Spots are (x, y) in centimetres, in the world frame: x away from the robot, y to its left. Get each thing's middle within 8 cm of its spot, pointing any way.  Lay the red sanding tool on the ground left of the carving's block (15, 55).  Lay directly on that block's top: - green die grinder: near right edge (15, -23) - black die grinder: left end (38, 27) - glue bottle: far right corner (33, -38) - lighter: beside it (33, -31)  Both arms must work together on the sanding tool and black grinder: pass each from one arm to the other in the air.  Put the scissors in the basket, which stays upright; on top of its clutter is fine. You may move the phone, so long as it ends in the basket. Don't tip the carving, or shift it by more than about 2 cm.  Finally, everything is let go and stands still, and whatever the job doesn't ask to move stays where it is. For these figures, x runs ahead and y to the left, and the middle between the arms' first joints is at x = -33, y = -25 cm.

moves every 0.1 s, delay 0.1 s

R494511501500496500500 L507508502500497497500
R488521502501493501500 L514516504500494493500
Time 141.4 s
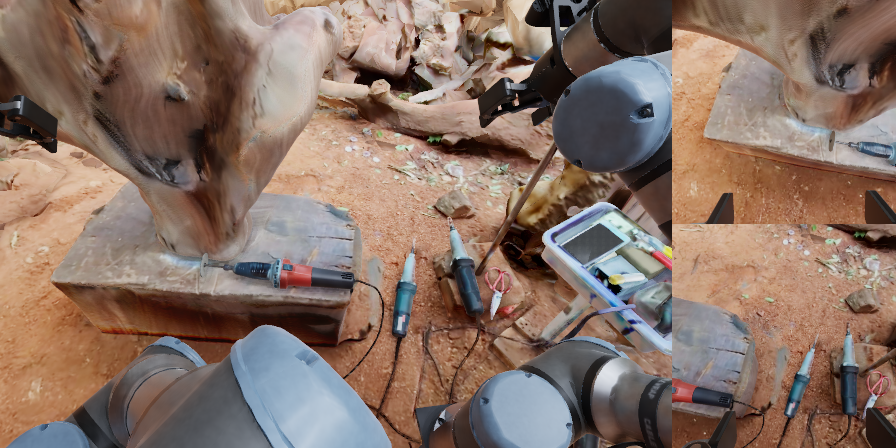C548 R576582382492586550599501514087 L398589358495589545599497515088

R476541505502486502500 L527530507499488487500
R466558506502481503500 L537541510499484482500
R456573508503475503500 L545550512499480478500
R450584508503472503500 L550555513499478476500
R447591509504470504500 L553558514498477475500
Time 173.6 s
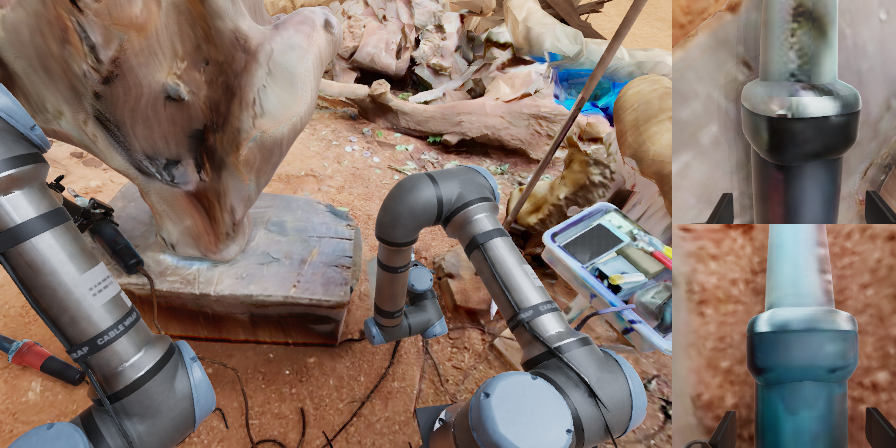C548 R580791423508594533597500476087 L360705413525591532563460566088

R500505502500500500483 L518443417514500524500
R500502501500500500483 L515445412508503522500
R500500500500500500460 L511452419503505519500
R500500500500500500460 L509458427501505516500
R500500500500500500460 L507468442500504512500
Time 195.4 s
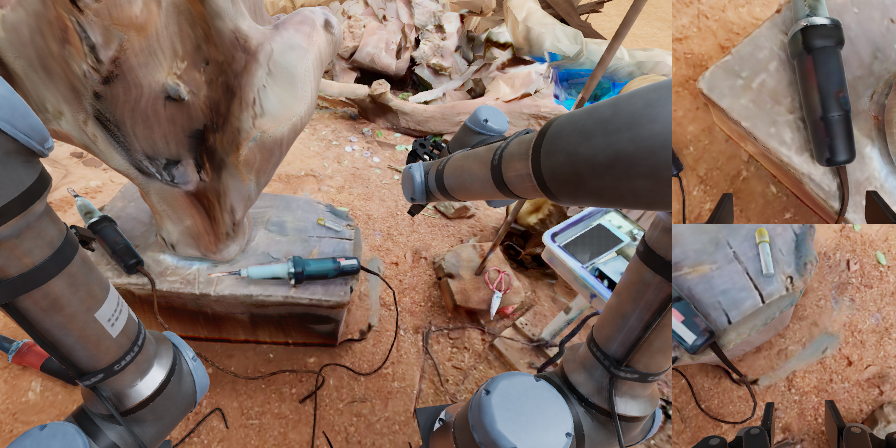C548 R570671420476596517558500581038 L365682378498591541576474559088

R592444456499509500500
R595448457500509500500
R597451458500509499500
R600456460500509499500
R602461461500509499500
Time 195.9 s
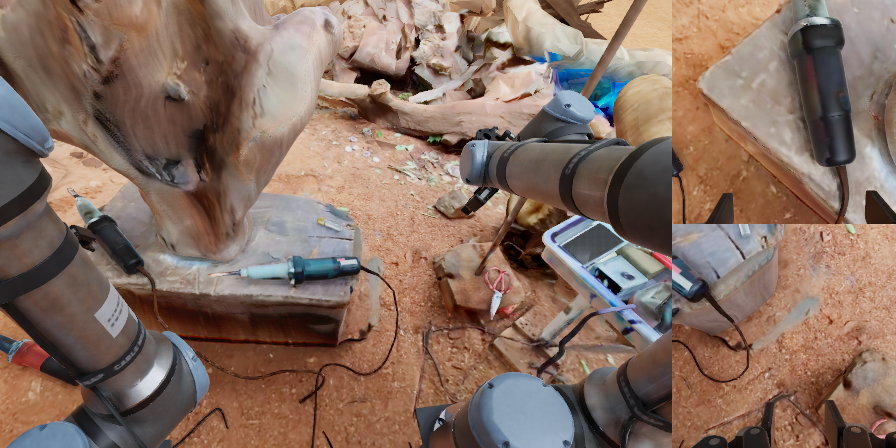C548 R599655407479596518566500575038 L365682378498591541576474559088

R605469462500509500500
R607474463500509500500
R609482465500509500500
R610488466500508500500
R611496468499508500500
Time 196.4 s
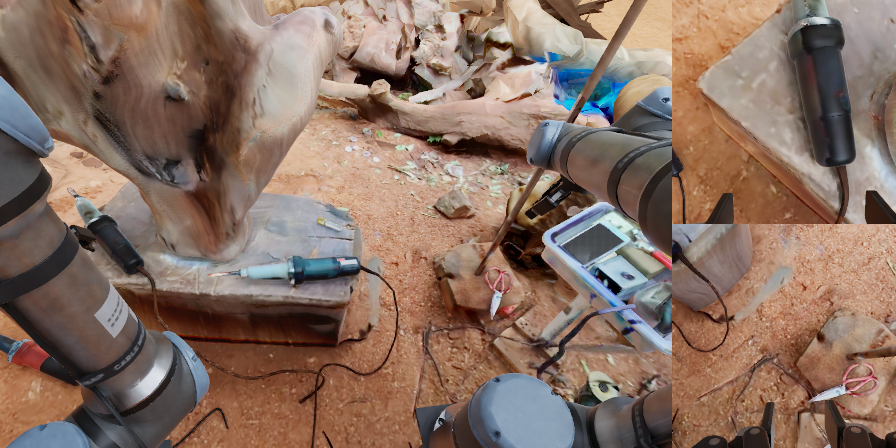C548 R630647397481596520573500569038 L365682378498591541576474559088

R612501469499508500500
R613504470499508500500
R613506470500508499500
R613507470500508499500
R613508471500508499500
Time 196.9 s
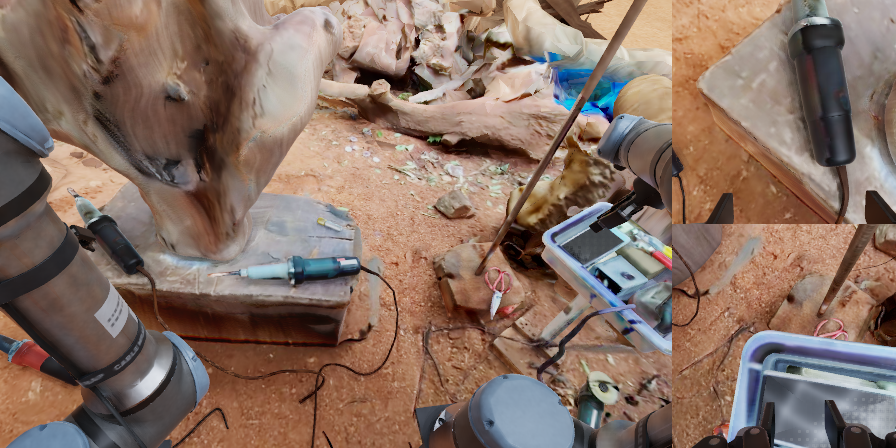C548 R664648388483596521578500563038 L365682378498591541576474559088

R610508472500507500500
R607508473500507500500
R595507475500506500500
R585507478500506500500
R568505482500505500500
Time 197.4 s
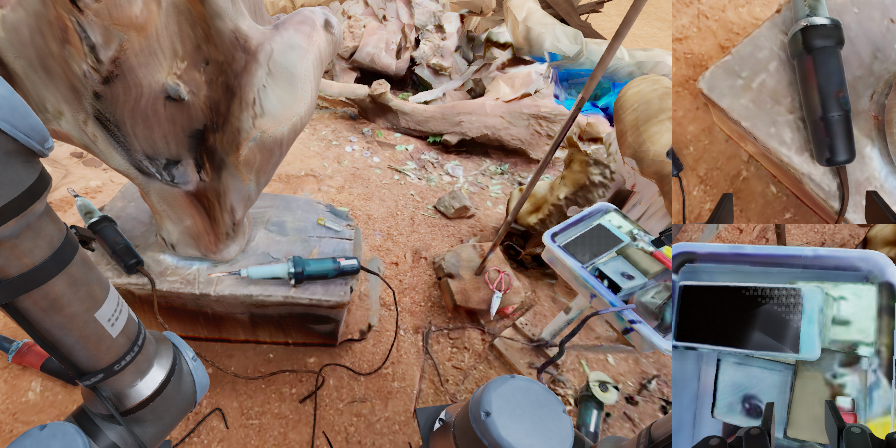C548 R698650380485596522583500556038 L365682378498591541576474559088

R554504486500504500500
R537503490
R523502494
R513501497
R506501498
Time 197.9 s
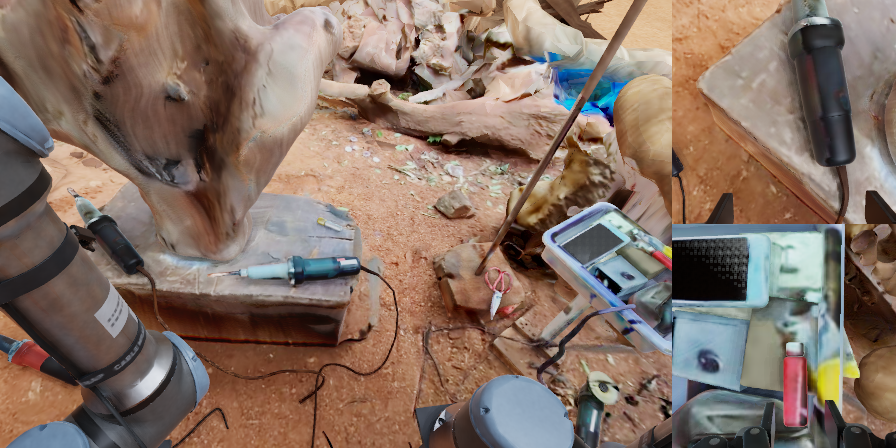C548 R708651377486597522584500554038 L365682378498591541576474559088

R503500499
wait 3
R499505501
R496510502
R494520504500501500500
R491530505
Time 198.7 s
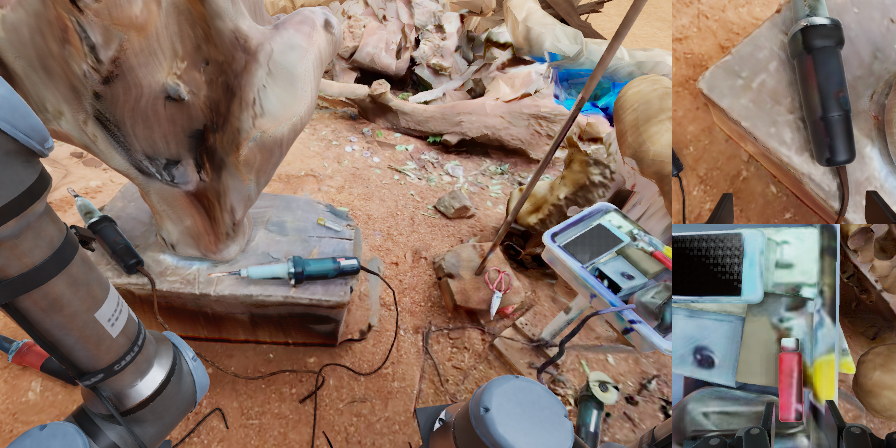C548 R709652377486596522584500554038 L365682378498591541576474559088

R491536507
R491539508
R493534507
R494528506
R496519504500501500494
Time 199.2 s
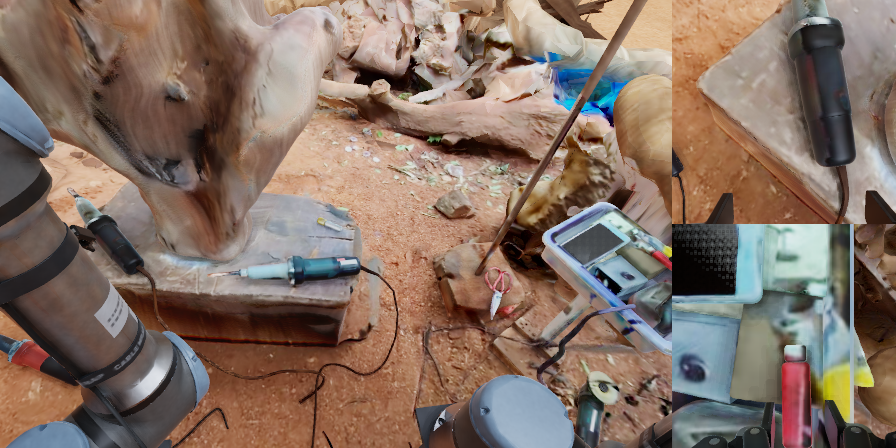C548 R706662379486596522585500553038 L365682378498591541576474559088

R497512503500501500494
R498507502499501500484
R499504501499500500484
R499502500499500500467
R499501500500500500468
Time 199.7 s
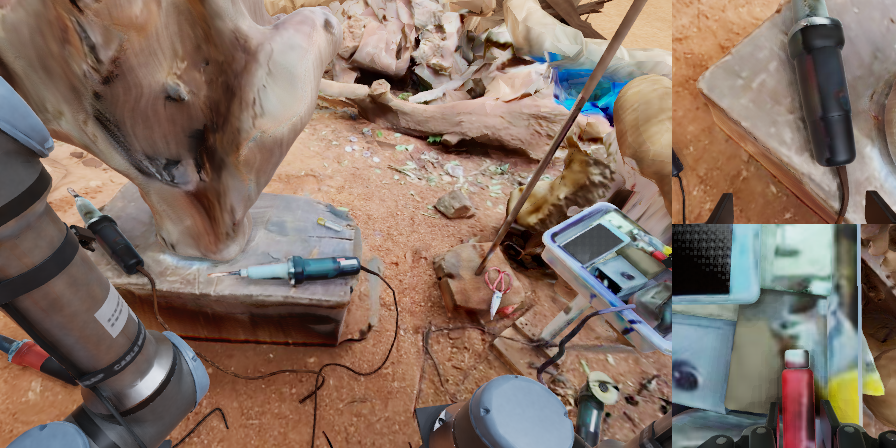C548 R706665380486597522585500553023 L365682378498591541576474559088

R499500500500500500476
R499500500500500500477
R499500500500500500478
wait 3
R499492500
R499483500
R498465500
R498447501
R480443505500498500490
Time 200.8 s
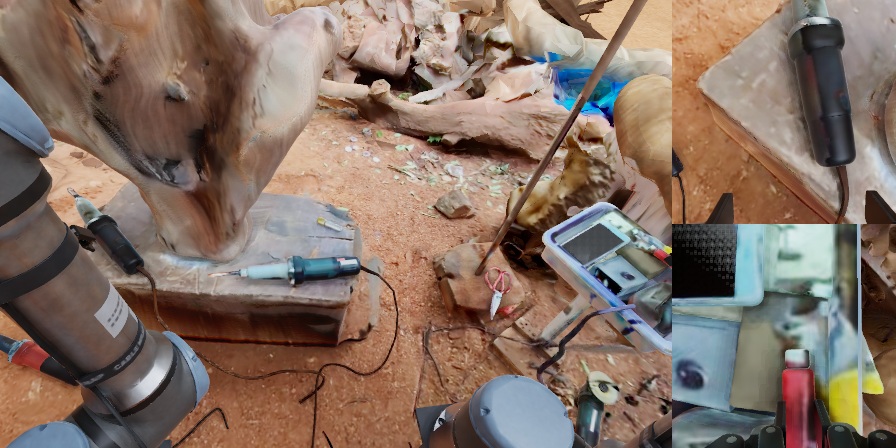C548 R705661380486597522585500553022 L365682378498591541576474559088

R462444508500497500490
R436458513500494500490
R416473517500492500490
R401486519500491500490
R393494521500490499490
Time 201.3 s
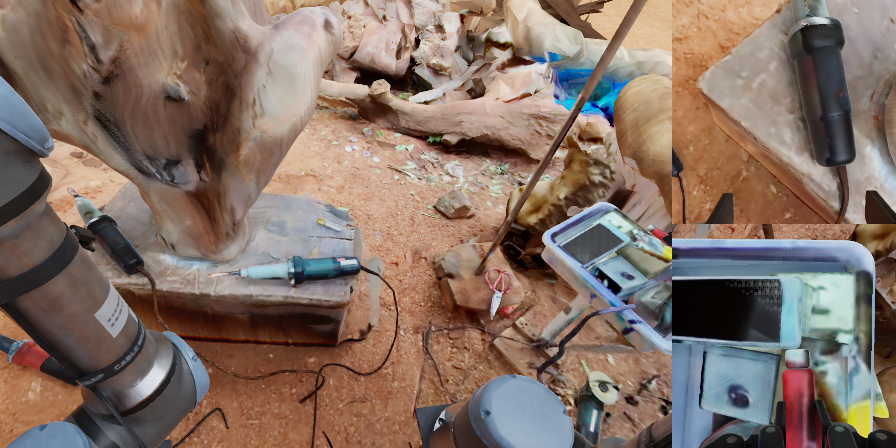C548 R689647383485597521582501557022 L365682378498591541576474559088

R389498521500490499490
R387500521500490499490
R386501521500490499490
R386502521500490499490
R386504522500490500490
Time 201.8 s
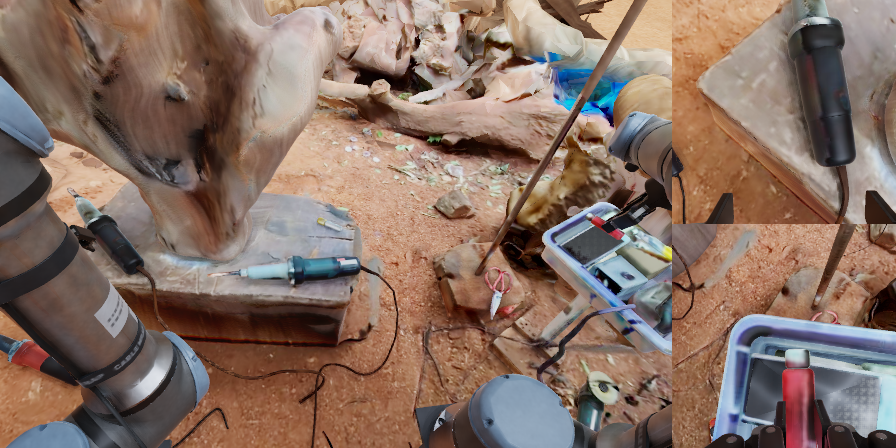C548 R656647390483597519576500565022 L365682378498591541576474559088

R386506523500490500490
R387511525500490500490
R388514526500490500490
R389519527500490499490
R390523529500490499490
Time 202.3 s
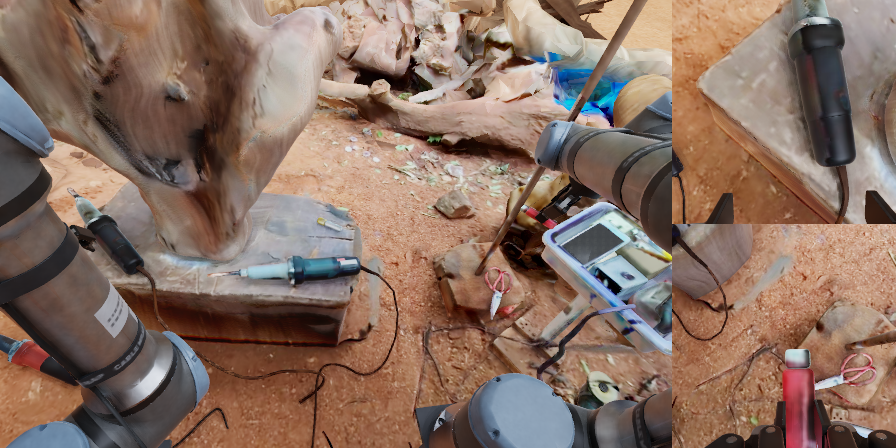C548 R622650397481597517569500573022 L365682378498591541576474559088

R391528530500490499490
R393532532500491500490
R395537533500491500490
R396541534499491500490
R397544535499491500490
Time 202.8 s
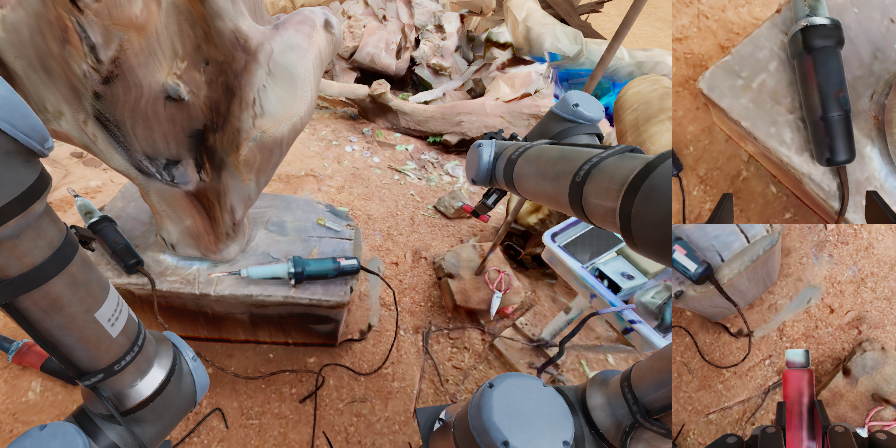C548 R587660408480597515560500580022 L365682378498591541576474559088

R398546536500491499490
R399548536500492499490
R399548537500492499490
R399548538500492500490
R399548537500492500490
